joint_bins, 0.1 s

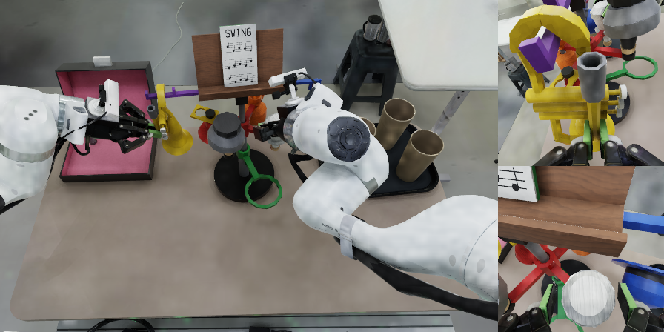R joints 5 -10 26 -130 -17 165 28, 560 -75 290, 67 25 -70, 34 -94 -2, 77. L joints -58 -14 52 -126 -57 126 115, 553 211 277, 21 -82 -53, -98 -14 -17, 12. Camera -1 -8 982, 54 0 -84, -2 -100 -1

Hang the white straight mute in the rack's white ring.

128 128 128 128 128 128 128 237 128 129 129 127 127 128 130 1
